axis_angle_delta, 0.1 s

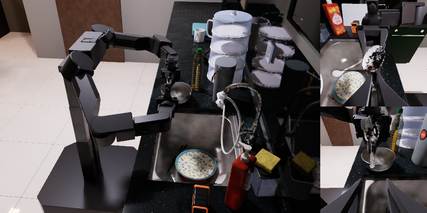R 434 -176 166, 0 98 -17, 100 0 -1, 39. L 430 -97 191, -1 -95 -31, -100 0 1, 7. Camera 520 -1363 932, -9 82 -56, 99 11 0

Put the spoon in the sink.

right position: -0.2 1.6 -0.3; rotation: 0.32 0.35 0.88 0.3; gripper: 4.0
left position: 0.0 0.0 0.0; gripper: 0.0
